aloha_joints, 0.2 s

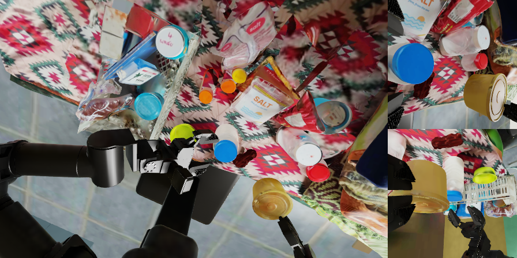R joints 55 -38 -53 -113 51 -77 -5, 211 -292 242, 48 81 -34, 18 29 94, 8. L joints 92 120 71 -132 63 24 -11, 313 -5 195, 6 -76 -64, -100 -8 0, 82. Camera 610 91 797, -39 0 -92, 37 -91 -16
[1.612, 2.086, 1.243, -2.305, 1.095, 0.413, -0.198, 1.00, 0.954, -0.666, -0.930, -1.972, 0.896, -1.349, -0.087, 0.10]

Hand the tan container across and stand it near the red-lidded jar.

[1.614, 2.086, 1.243, -2.305, 1.095, 0.412, -0.195, 1.00, 0.911, -0.661, -0.922, -1.883, 1.082, -1.390, -0.254, 0.00]
